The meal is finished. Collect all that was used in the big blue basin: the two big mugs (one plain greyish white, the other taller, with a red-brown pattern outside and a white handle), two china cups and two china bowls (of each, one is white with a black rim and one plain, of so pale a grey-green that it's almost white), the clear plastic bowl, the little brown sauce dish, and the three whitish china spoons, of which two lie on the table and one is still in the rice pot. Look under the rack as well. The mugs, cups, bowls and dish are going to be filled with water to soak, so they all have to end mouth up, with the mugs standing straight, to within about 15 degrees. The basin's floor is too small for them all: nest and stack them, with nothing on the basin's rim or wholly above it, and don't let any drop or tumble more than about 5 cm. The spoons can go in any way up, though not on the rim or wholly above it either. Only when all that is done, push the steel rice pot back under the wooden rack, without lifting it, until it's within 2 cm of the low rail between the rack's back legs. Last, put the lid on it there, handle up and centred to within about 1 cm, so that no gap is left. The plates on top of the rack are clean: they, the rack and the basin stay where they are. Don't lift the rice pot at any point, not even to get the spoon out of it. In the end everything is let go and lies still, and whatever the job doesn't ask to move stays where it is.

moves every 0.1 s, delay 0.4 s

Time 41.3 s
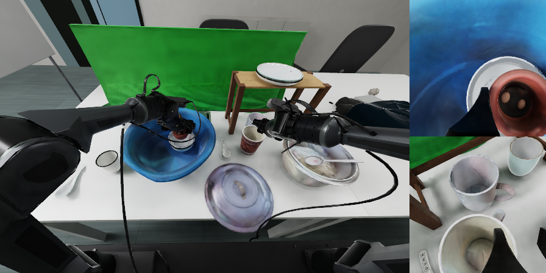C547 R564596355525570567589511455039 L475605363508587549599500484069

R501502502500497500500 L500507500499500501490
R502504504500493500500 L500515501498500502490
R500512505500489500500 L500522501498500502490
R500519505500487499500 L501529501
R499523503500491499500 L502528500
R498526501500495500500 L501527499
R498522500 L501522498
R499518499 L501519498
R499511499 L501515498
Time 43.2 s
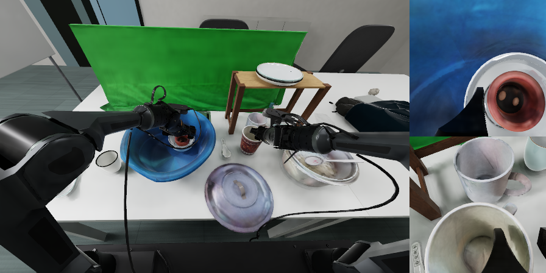C547 R563607357517570570594510466039 L475614364507587548599501484078

R500500499500500500490
R500500499500500500490
R500500499500500500490
L500491500
L501481500
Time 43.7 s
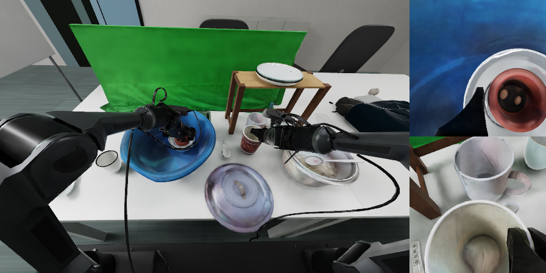C547 R563607357517570570594511466011 L475615364507588548599501484078

L493469497501498500500
L486457495503497500500
L485461496504497500500
R500490500 L475461492505494499500
R499479501 L463462488507491499500
R494466497500498501490 L457465484507490499500
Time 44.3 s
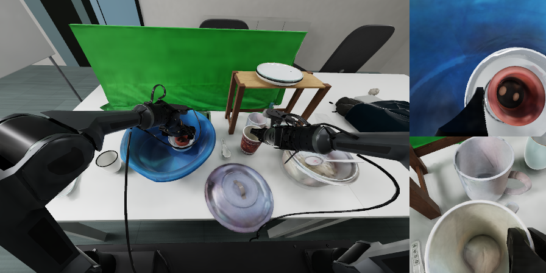C547 R563607357517570570594511466011 L474610362506588547599501485078

R488455495501498502490 L456469483507490500500
R485450497503497503490 L463475487506491500500
R479447500504496504490 L466477488507492500500
R475447502504494505490 L468478489507492500500
R472445503504493505490 L467477489507492500500
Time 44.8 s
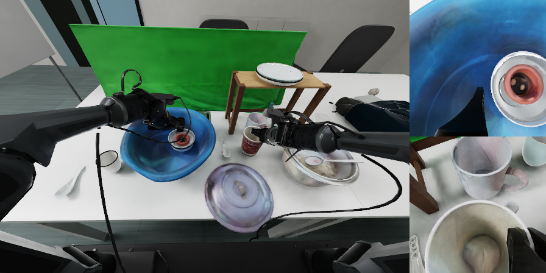C547 R563605355517573567594508467011 L464597358504584554600499494078

R478456504504494504490 L477482494506494500500
R476456504505494504490 L477482494506494500500
R474453505505493504490 L475482492506494500500
R470447505505492504490 L470479490507493500500
R476455505505493504490 L477483493506495500500
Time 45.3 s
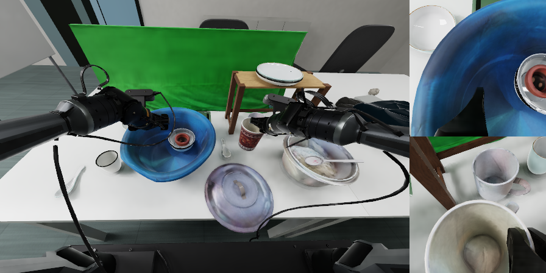C547 R556589353511574566596510473011 L450589353498580560600498506078

R475456505505493504490 L478483493506495500500
R472455505505492504490 L476482492506494501500
R468449505505490504490 L472479490507493501500
R474459505505492504490 L479483493506495501500
R471462504504492504490 L479484492505494501500
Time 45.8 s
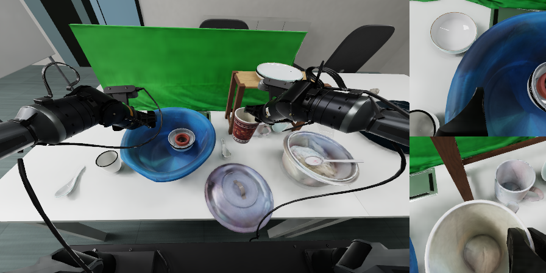C547 R548579354505574567597512480011 L442584349494576564599497513078

R466463504504491504490 L477484492506494501500
R460460505504490504490 L473482490507493500500
R454463504505488504490 L472481489507492501500
R451469504505488504490 L473480489507493501500
R450474503505488504490 L474480489507493501500
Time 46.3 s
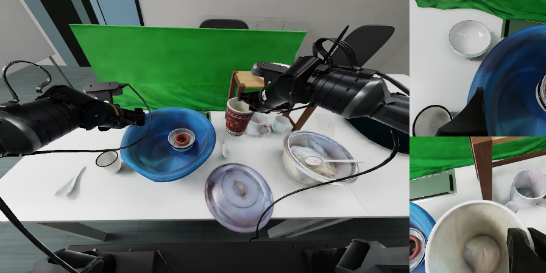C547 R539569355498574567598513488011 L435579346490573568598496520078

R449479503504489504490 L474481489506493501500
R449480502505489504490 L475482490506493501500
R449481502505489504490 L476482490506494501500
R450484502505489505490 L478483489506494501500
R450486502505489505490 L479483489506494501500
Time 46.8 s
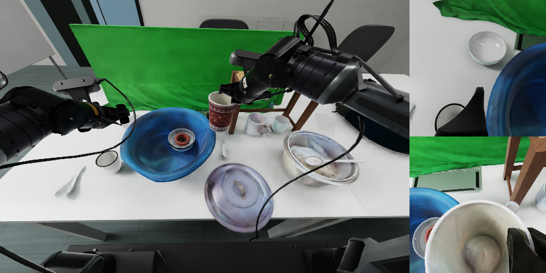C547 R520564356488575565599513503011 L423572342482567572595493530078

R450488502505489505490 L479483490506494501500
R450490502505488505490 L479484490506494501500
R451491501505488506490 L480484491506494501500
R451491501506489506490 L481484491506494501500
R450490502507489507490 L482485491506494501500
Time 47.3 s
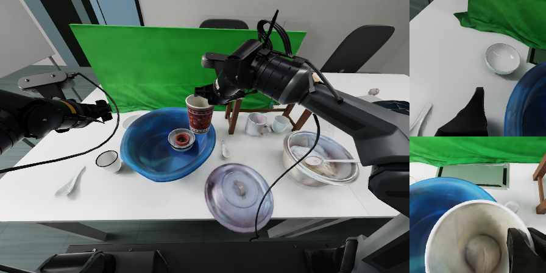C547 R502567357479575563598513516011 L414567338474562574592492539078

R449488502508489508490 L482485491506495501500
R448487502508488509490 L483485491506495501500
R448487502508488510490 L484486492505495501500
R449487503508488511490 L485486492505495501500
R453486502508489511490 L486487493505496501500
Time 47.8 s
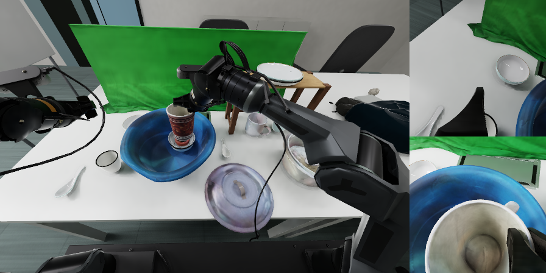C547 R485575357472576559595512529011 L406562335467557576588490546078

R463482502508492510490 L490488494504497501500
R468480502508493510490 L492489495504498501500
R472478502508494510490 L493489496503498501500
R474476503508494511490 L494489496503498502500
R476475502508495510490 L494489497503498502500
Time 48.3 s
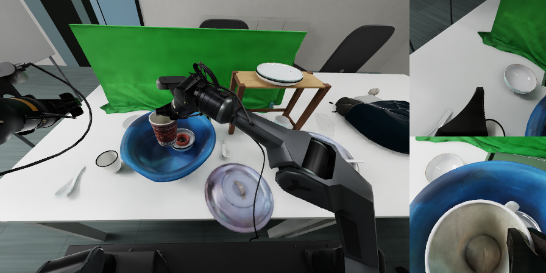C547 R470582357463574556590514540011 L401559332463553576585487551078

R478474502508495510490 L495489497504498501500
R480472501507496510490 L495489497504498502500
R481471501507496510490 L495489497503498502500
R482471501507496510490 L495490497503498501500
R482471501507496510490 L494491497503498502500
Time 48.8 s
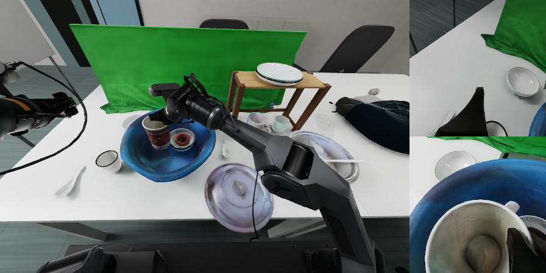C547 R464587358459572555588515545011 L399559331461553576584487552078

R483470501507496510491 L495490497503499502500
R485468501507497509491 L497490498503499502500
R487466500507497509491 L498492498
R489465500506498509491 L498492498
R491465500506498509491 L498492498
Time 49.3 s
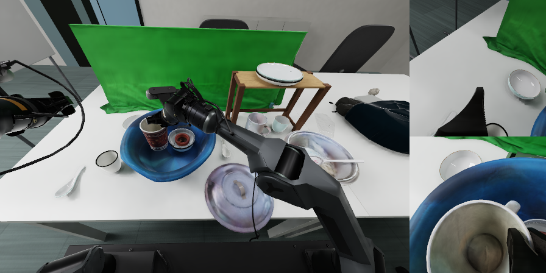C547 R460590358457571555586516548011 L398557331460551576583486554078

R491465500506498509491 L499492499
R491466500506498509491 L499494499
R492468500505498508491 L499495499
R494474500504499506491 L499496500
R497484499503499504491 L499498500
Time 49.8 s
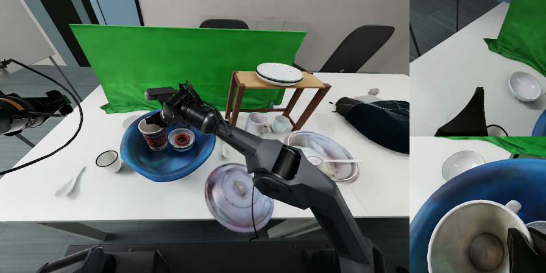C547 R459589358455570555586516549011 L397557330459550576583486554078

R499495499 L499498500
R500503500
R501507501
R501508501
R501507500
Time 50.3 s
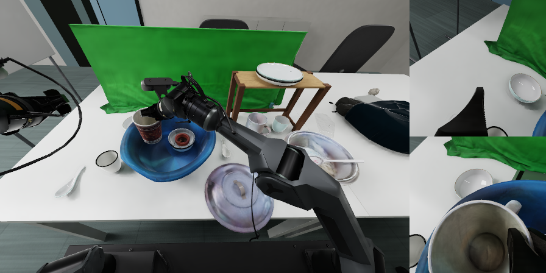C547 R456580358448563558583520552011 L397556330458549577583486554078

R501506500
R501505501
R501502501
hold
hold
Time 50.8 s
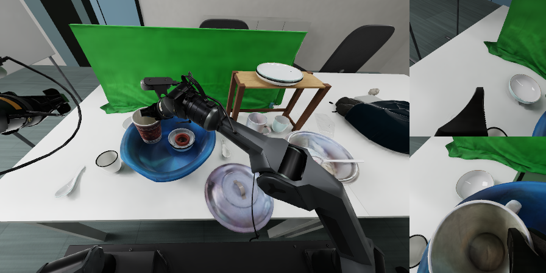C547 R456581358449564558583520552011 L397555330458549577583486554078

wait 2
R500503500
R500506500499500499491
R500507500
R500506500
R500507500499500499491
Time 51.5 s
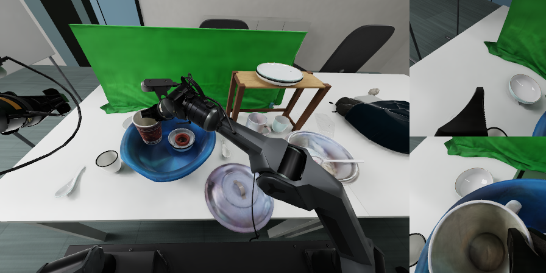C547 R456582358449564558583520552011 L397555330458549577583486554078

R500506501
hold
R500502500
R500505500499500499491
R500506501
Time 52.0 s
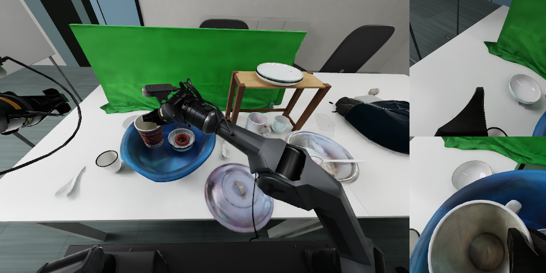C547 R457586358451566556584518552011 L397555330458549577583486554078

R500505501
R500506501499500499491
R501507501499500498491
R501507501
R501507501498500498491
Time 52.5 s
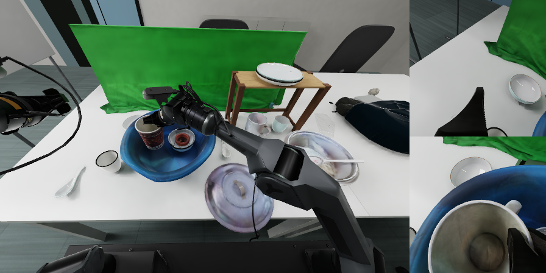C547 R456588358451567556584518552011 L397555330458549577583486554078

R501507501
R501508501
R502509501498501498491
R502509501
R502509502
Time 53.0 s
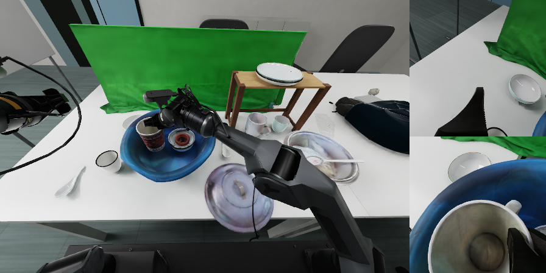C547 R456592358452569555584517552011 L397555330458549577583486554078

R502509502498500498491
R502509502
R503509502
R504508502
R504508502
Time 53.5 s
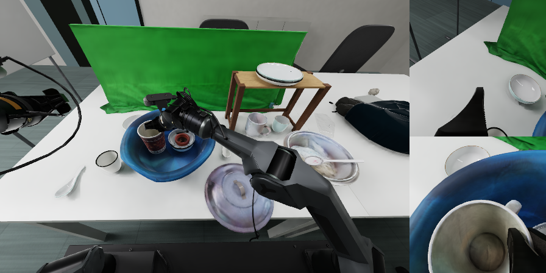C547 R456595358454570554584516551011 L397555330458549577583486554078

R503506502
R503502502
R503500503
R503499503
R504498504
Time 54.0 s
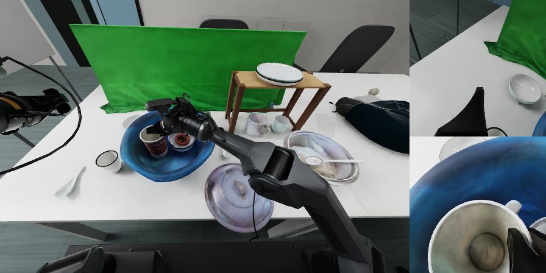C547 R457602358456573552584515552011 L397555330458549577583486554078

R504499504
R504500504
R504501504
R504501504
R503501504
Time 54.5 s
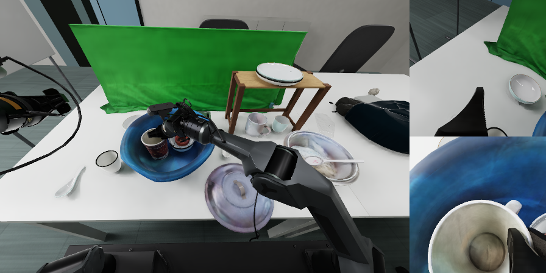C547 R457605357455573552584515552011 L397555330458549577583486554078

R504501504
R504500504
R504500503
R504500503
R504500503
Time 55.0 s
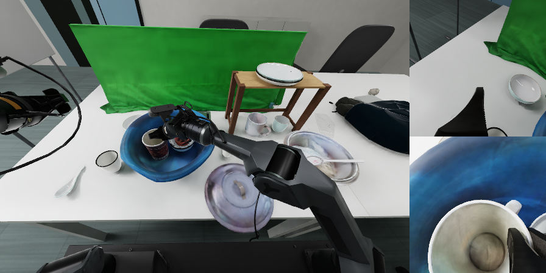C547 R457606357454572552584516552011 L397555330458549577583486554078

R504500503
R504500503
R503500502
hold
hold
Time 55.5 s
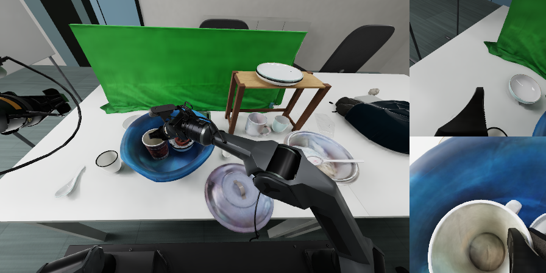C547 R458606358454571553584516552011 L397555330458549577583486554078

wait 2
R500500499500500500514
R500500499500500500511
R499500500500500500508
R500507499
R501512499498500497500
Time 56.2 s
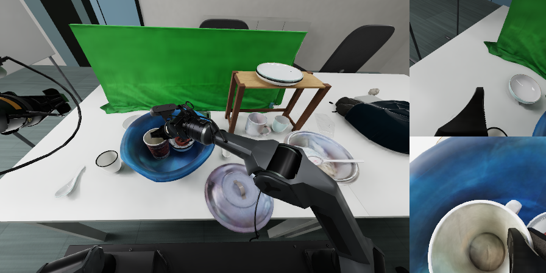C547 R459606358454571553584516551012 L397555330458549577583486554078

R501512499498500497500
R503503498498500497500
R505493498497500497500
R512477500498501497518
R518466502499502498518
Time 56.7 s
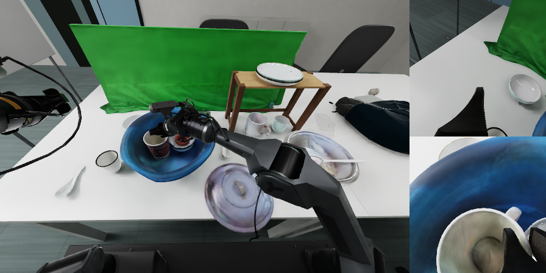C547 R458603359453570554584517551020 L397555330458549577583486554078

R530470504499503498510
R538473506499504498500
R542480506498505498500
R530491503498503498500
R531496502498503497500
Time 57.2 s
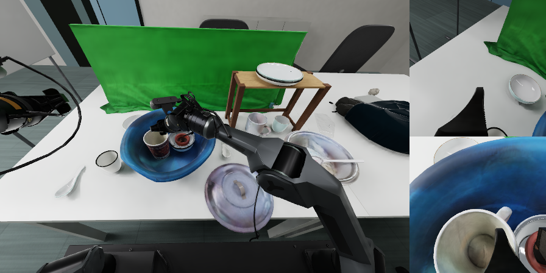C547 R463596360457572554586515549037 L397555330458549577583486554078

R534497502498503497500
R541495504499504497500
R531494504500503499500
R531494505500504499500
R534495505501504499500
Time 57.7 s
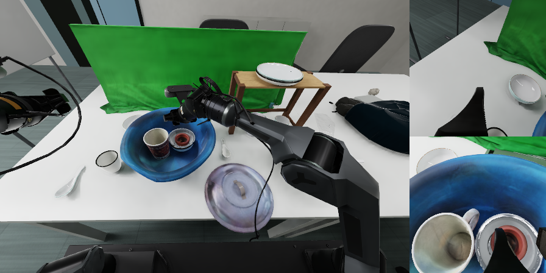C547 R476590362462574556589514543037 L397555330458549577583486554078

R541496506501505499500
R532496505501503499500
R532497506501503499500
R535500506501503499500
R541502506501504499500
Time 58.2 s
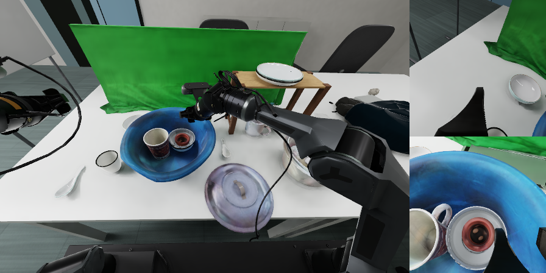C547 R491589364467576557592512537037 L397555330458549577583486554078

R531501505501503499500
R531502505501504500500
R533504505500504500500
R540506506500505499500
R531504505501503499500
